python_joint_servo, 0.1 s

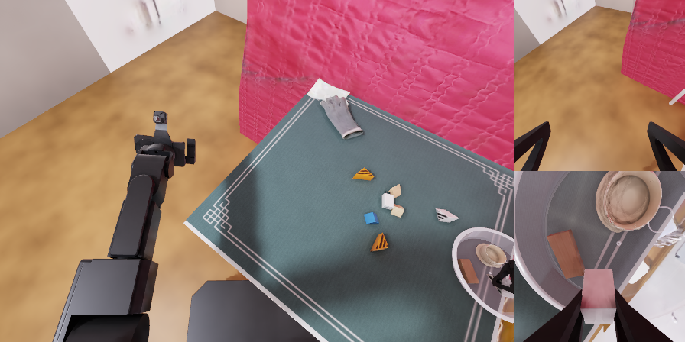R joints 30 52 -9 -74 -58 5 58, 251 -572 59, 0 1 -100, -25 -97 -1, 27. L joints 7 -7 -1 85 0 0 -35, 612 261 149, 84 8 -54, 1 -99 -14, 99. Torso joints 22. Base. Camera 218 26 667, 50 -1 -87, -1 -100 1
right.servo_j([0.529, 0.899, -0.149, -1.299, -1.015, 0.093, 1.013])
right.gripper.move(0.027)
left.servo_j([0.115, -0.130, -0.012, 1.478, -0.008, 0.002, -0.602])
left.gripper.move(0.099)
torso.move(0.022)
base.move(0.000, 0.000, 0.000)

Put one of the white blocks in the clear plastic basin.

right.servo_j([0.526, 0.899, -0.144, -1.287, -1.012, 0.108, 1.003])
right.gripper.move(0.016)
